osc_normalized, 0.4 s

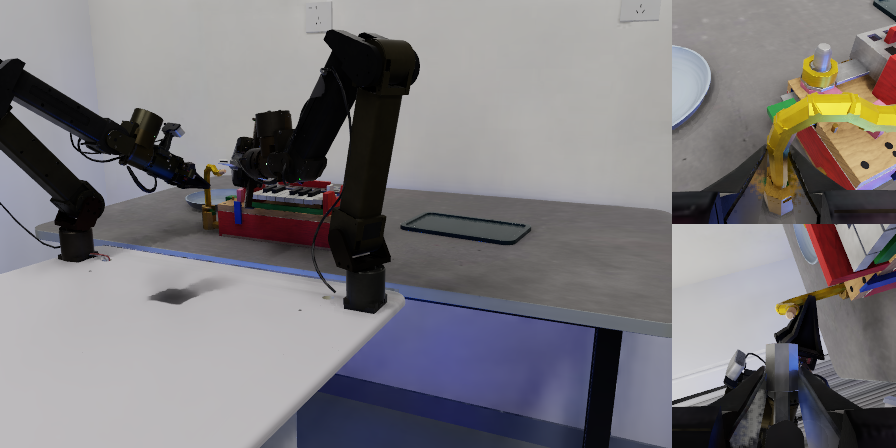R 193 55 177, 51 85 -15, -31 1 -95, 20. L 280 205 108, 77 -38 -51, -44 -90 1, 13. Camera -817 -631 371, 88 40 -26, 41 -91 -1

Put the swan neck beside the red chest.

[0.000, 0.000, 0.000, 0.000, 0.000, 0.000, 0.79, 0.004, 0.018, -0.006, 0.008, -0.002, -0.328, 1.00]
